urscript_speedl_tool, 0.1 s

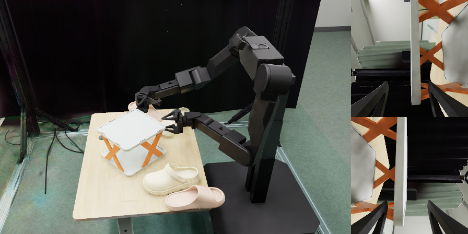R -196 942 1449, -18 0 -98, 2 -100 0, 60. L -57 944 1319, -98 -1 -21, -1 100 -1, 58. Camera 1122, 0 56 83, 100 0 0

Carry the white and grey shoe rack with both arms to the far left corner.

speedl(in_tool([0.000, -0.034, 0.082, 0.00, 0.00, 0.00]), a=5) # right
rq_move(103) # right
speedl(in_tool([0.003, 0.035, 0.083, -0.01, 0.02, -0.02]), a=5) # left
rq_move(108) # left
